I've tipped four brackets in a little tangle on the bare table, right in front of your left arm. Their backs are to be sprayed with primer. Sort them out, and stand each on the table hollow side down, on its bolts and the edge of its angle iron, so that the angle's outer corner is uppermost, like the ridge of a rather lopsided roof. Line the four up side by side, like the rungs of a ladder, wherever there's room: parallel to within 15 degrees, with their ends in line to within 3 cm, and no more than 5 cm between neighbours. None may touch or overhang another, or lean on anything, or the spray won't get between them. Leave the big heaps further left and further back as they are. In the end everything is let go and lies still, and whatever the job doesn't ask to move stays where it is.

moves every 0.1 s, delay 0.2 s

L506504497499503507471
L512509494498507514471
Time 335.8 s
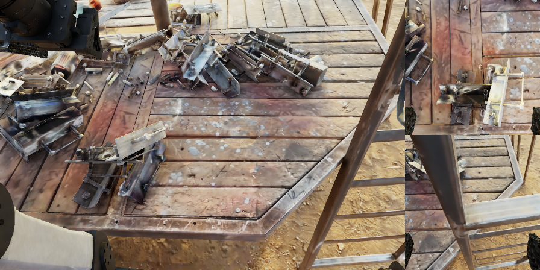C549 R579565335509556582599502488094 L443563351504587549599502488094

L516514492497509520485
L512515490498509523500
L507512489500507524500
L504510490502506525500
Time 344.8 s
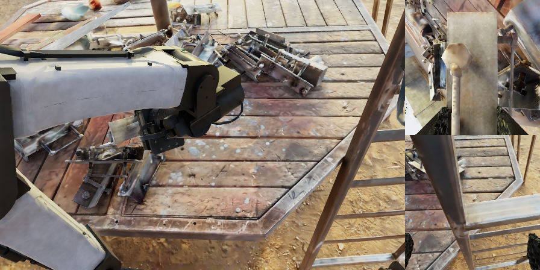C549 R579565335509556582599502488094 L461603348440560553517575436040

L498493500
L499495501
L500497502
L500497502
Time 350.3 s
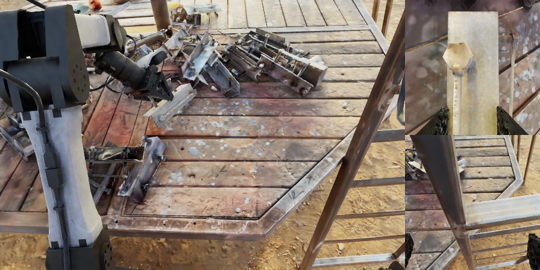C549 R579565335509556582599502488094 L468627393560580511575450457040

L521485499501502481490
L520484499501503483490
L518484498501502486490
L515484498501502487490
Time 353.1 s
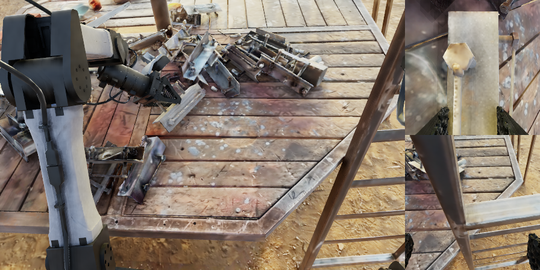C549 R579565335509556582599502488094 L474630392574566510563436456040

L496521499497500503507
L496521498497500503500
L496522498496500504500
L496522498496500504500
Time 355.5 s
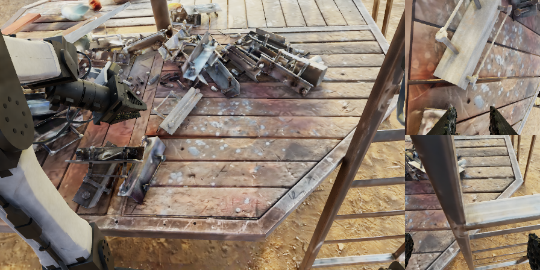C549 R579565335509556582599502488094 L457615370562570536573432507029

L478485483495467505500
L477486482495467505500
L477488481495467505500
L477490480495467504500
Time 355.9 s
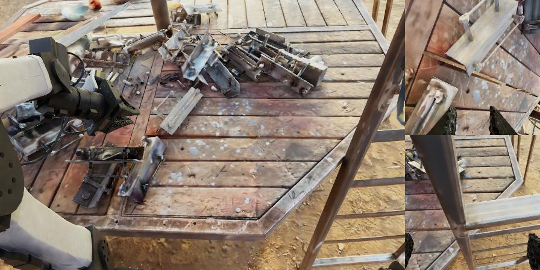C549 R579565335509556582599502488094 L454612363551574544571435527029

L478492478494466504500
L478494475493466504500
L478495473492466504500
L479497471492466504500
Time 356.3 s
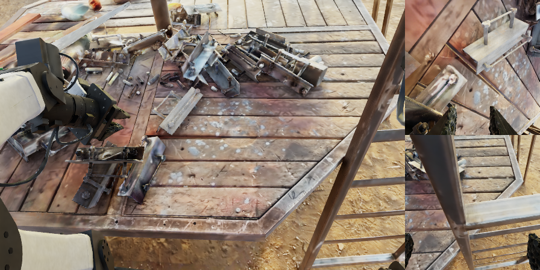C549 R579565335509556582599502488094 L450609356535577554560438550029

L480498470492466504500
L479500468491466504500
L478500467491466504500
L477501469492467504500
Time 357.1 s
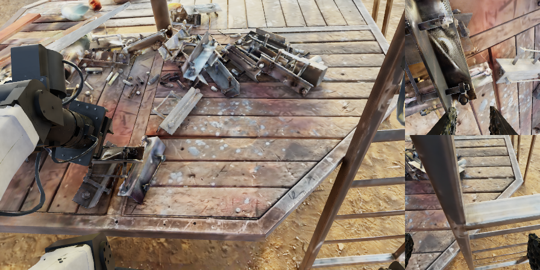C549 R579565335509556582599502488094 L445607341507585552527448581029

L484500484498483505500
L484500484498484505500
L484499484498484505500
L485500485498484506500
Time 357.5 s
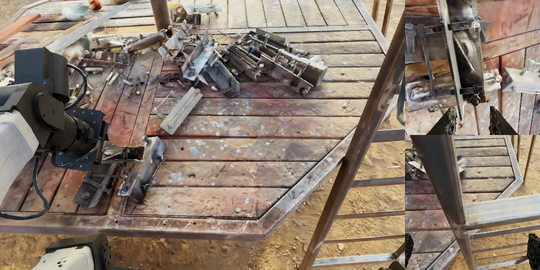C549 R579565335509556582599502488094 L443607338501587549518451586029

L486499485498485506500
L486498488500487506500
L486497491501489505500
L486497493501491505500
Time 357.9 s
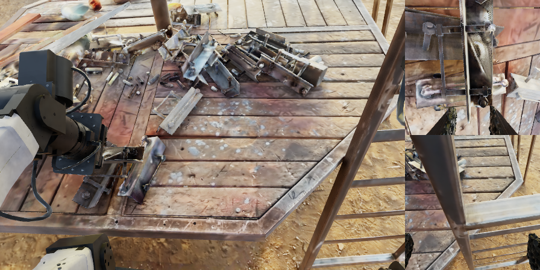C549 R579565335509556582599502488094 L442608335497589546511454588029

L487497494501492505500
L488497494501493506500
L488497494501493506500
L489498495501494505500
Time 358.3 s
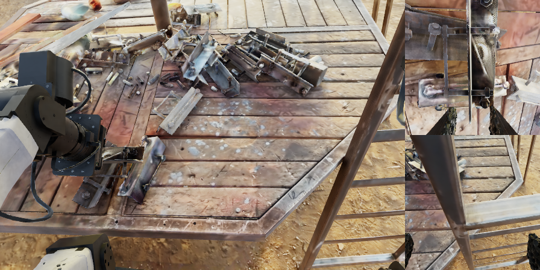C549 R579565335509556582599502488094 L442608334495589545507455589029

L492499497500496504500
L495501498500498503500
L497500499
hold
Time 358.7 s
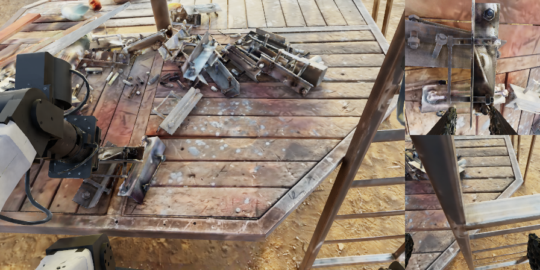C549 R579565335509556582599502488094 L440607333490588546504454589029

hold
hold
hold
hold
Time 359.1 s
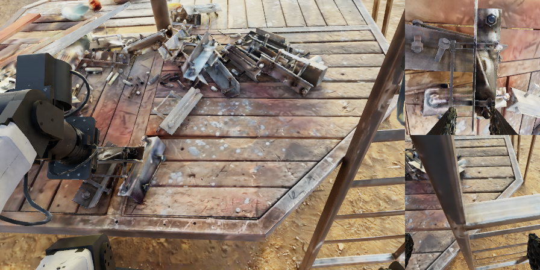C549 R579565335509556582599502488094 L439607332487588546504455589029

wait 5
L500512509
L498523515500502499500
L497529520
L498520521
L499514523504502499500
L499510522505502499500
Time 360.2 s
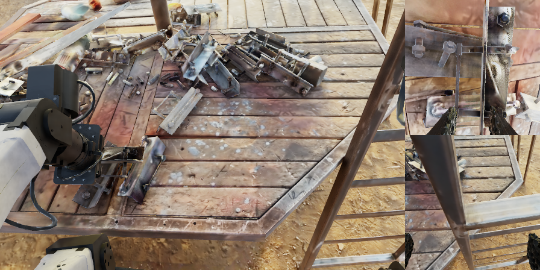C549 R579565335509556582599502488094 L438614333487590542505458591029

L499511520504502499500
L499511517504502499500
L500508515504502499500
L500507513504501498500
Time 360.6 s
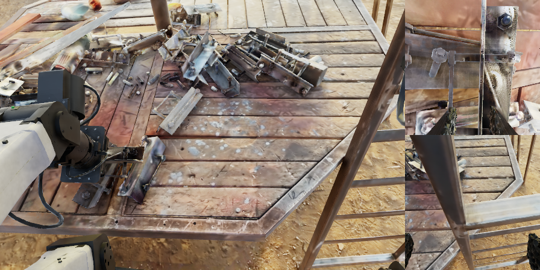C549 R579565335509556582599502488094 L438619337487590543505458591029

L499507512503501498500
L499509511502501498500
L499509510
L500507510502502499500
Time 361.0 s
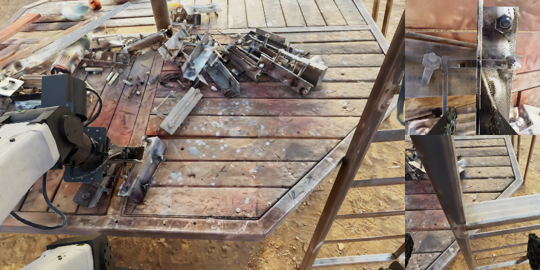C549 R579565335509556582599502488094 L437621339487589544505457590029

L500504509502502499500
L500502508502502499500
L501502507502502498500
L501502506
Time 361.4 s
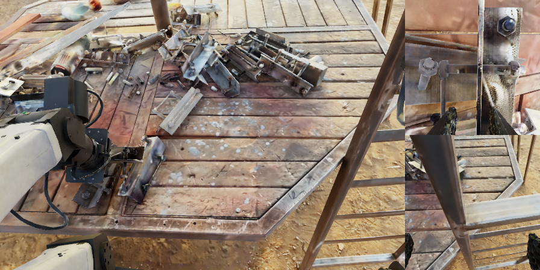C549 R579565335509556582599502488094 L437623340487589544506457590029

L501502505
L501502504
L501501503
L501500502
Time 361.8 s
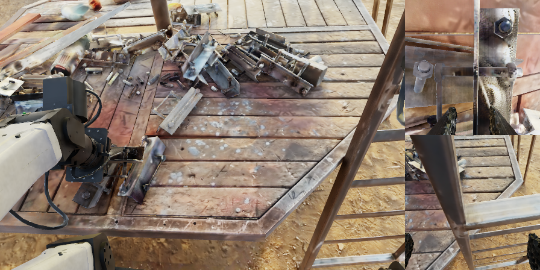C549 R579565335509556582599502488094 L436623340488589545506456589029

hold
hold
hold
hold
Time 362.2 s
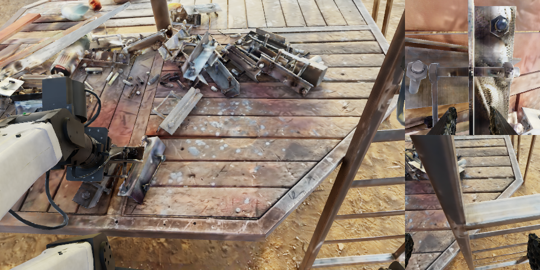C549 R579565335509556582599502488094 L437624341489588546507455589029

L499500499500499501471
L499500499500499501471
L500500499500499500489
hold
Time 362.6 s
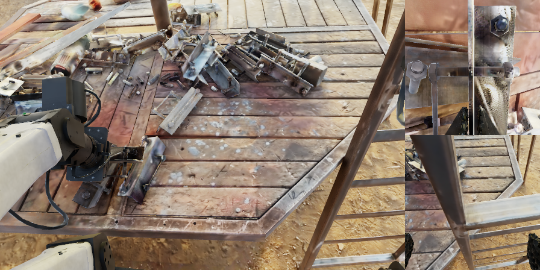C549 R579565335509556582599502488094 L437624341489588546506455589007

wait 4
L499496498
L499491496
L499483494
L499476491
L499463488
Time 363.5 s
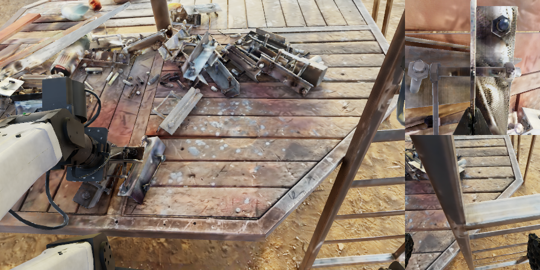C549 R579565335509556582599502488094 L437624341489588545506455589003

L498452487
L497456493
L497466499504500501498
L498477504504501501498
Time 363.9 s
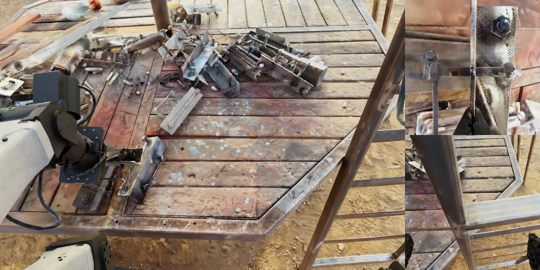C549 R579565335509556582599502488094 L437618336490590542505458591003

L498480507505501501498
L497478511507501502498
L497477514508501502498
L497478514508501502498
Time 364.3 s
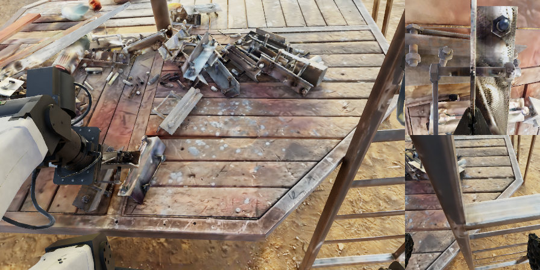C549 R579565335509556582599502488094 L437617333490592538505462592003

L498483511507501501498
L499491506504501501498
L500496503
L500498503
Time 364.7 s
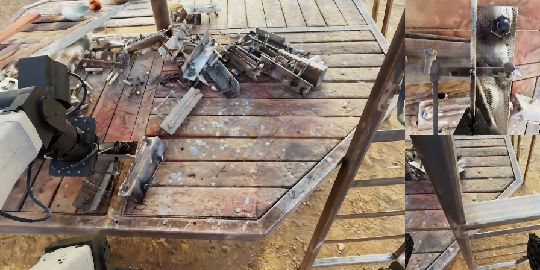C549 R579565335509556582599502488094 L436612336489589543506457590003

L500498503
L500498503
L500498503
L500499502
L500499502
L500499502
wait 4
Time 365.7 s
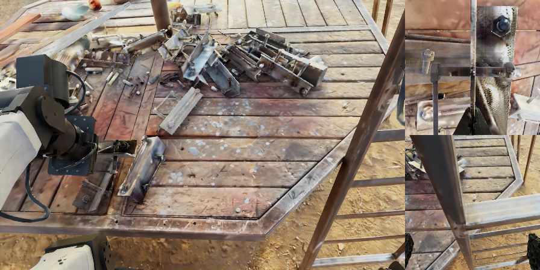C549 R579565335509556582599502488094 L436611336489589544506456590003

hold
hold
L506501500498505505498
L512502500496510511498
L516503499494514516498
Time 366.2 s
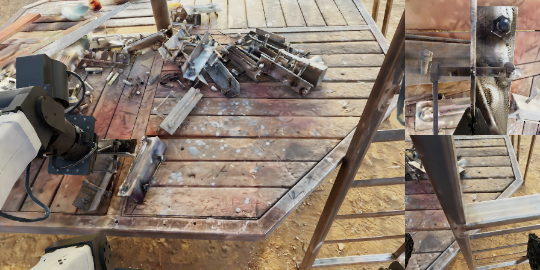C549 R579565335509556582599502488094 L436611336489589545507456589003

L513505497492514520498
L507507495491512523498
L503508493490511525498
L501507492490511526498
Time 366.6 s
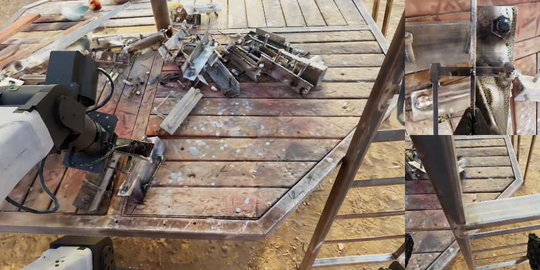C549 R579565335509556582599502488094 L445611338489588546528459587003

L499506491490511528498
L497506490490511529498
L496506489490512530498
L495505489491512530498
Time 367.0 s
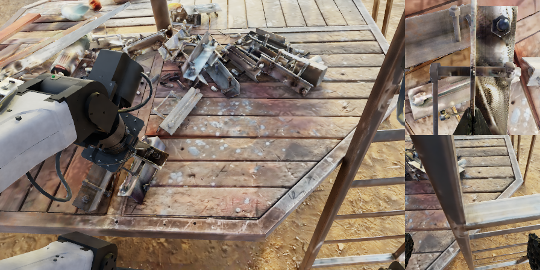C549 R579565335509556582599502488094 L453612339482588544550470581003

L494504489491512531498
L493503489491513532498
L491502490491513534498
L490502490491514535498
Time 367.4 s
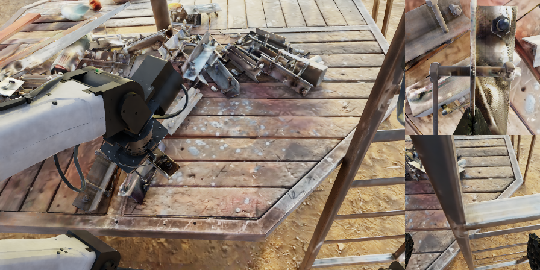C549 R579565335509556582599502488094 L459613339475587543565482573003

L489501490492514535498
L488499490492515536498
L487498490492516537498
L486496491493516538498
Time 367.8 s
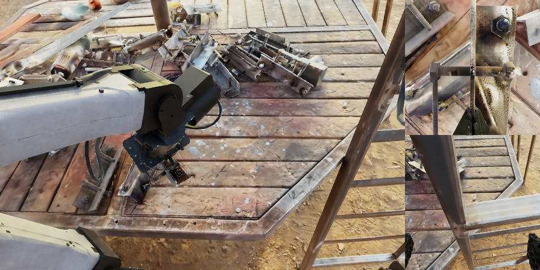C549 R579565335509556582599502488094 L466615339468584543579498562003

L485495492493517538498
L485493493493518539498
L484492493493518540498
L484491493493519541498
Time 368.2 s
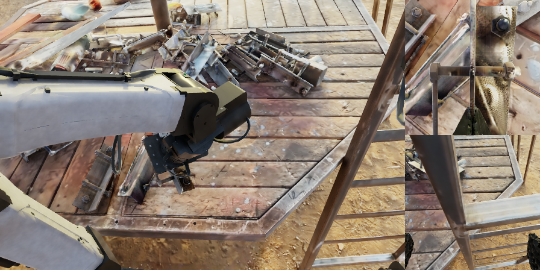C549 R579565335509556582599502488094 L473617339461580546588517545003

L483490494494520542498
L482489494494520542498
L483488496494521543498
L483487496494521544498
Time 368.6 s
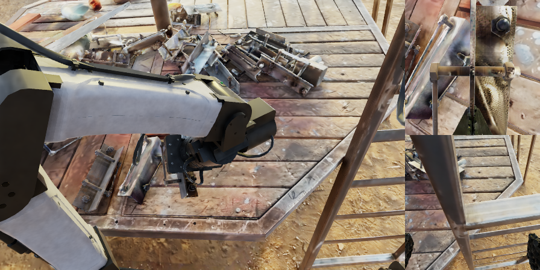C549 R579565335509556582599502488094 L480618338456575549590534527003

L484486497495522544498
L483485498495522545498
L483483499495523545498
L484482500496523546498
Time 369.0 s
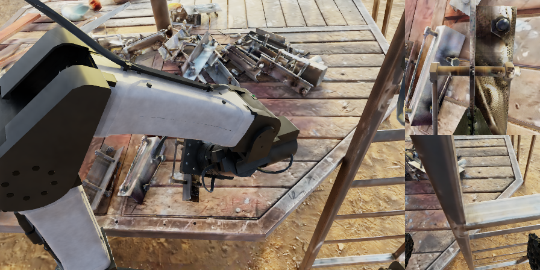C549 R579565335509556582599502488094 L486620338453570554586551509003

L485482500496524546498
L486482500496524546498
L487482501496524547498
L483487501498521543498
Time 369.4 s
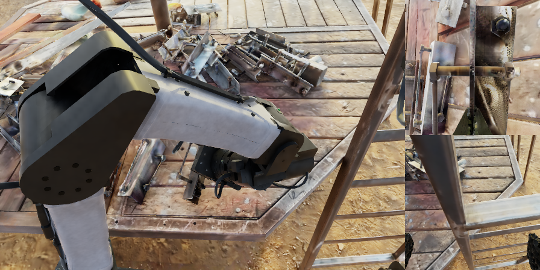C549 R579565335509556582599502488094 L491621337452564560575565491003

L479492502499517539498
L475494502500513535498
L474495503502511532498
L474493503503510529498
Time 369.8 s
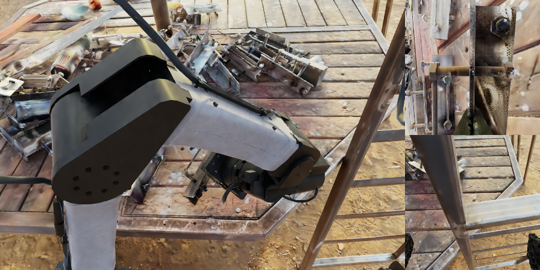C549 R579565335509556582599502488094 L495622337452560564562575477003

L474493502503509527498
L473494501503508526498
L471496501503507527498
L469498500503507527498
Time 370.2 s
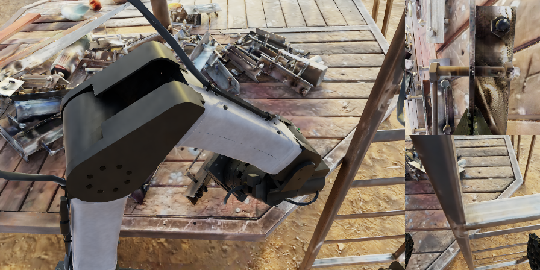C549 R579565335509556582599502488094 L496624337452559565559577474003

L469497500503507527498
L468494500503507527498
L468492500503506526498
L468492499504506526498
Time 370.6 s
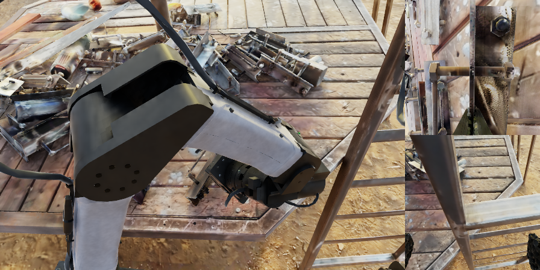C549 R579565335509556582599502488094 L496626338452558565558577474003

L468492499504506526498
L468492500504506526498
L469492499503505524498
L474490499501503520498
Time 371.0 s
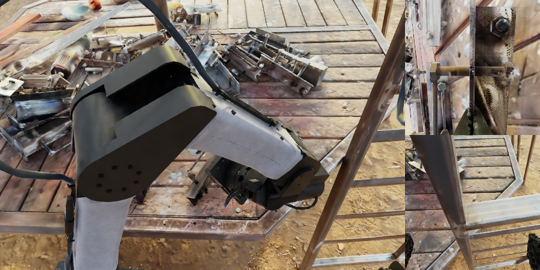C549 R579565335509556582599502488094 L496627338452557567556578474003

L480488498500501515498
L486487499500501511498
L489486500500501509498
L490487500500501509498
